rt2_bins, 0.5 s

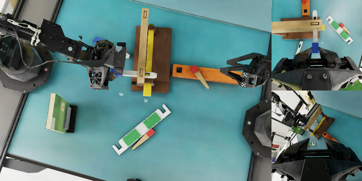R 118 -221 212, 10 89 -45, 71 -38 -59, 62. L 32 113 137, 11 -46 -88, -99 -16 -4, 24. Camera -206 -21 979, 23 6 -97, 26 -97 0

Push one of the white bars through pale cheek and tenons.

0 128 128 128 128 128 128 7 126 129 130 135 126 132 255
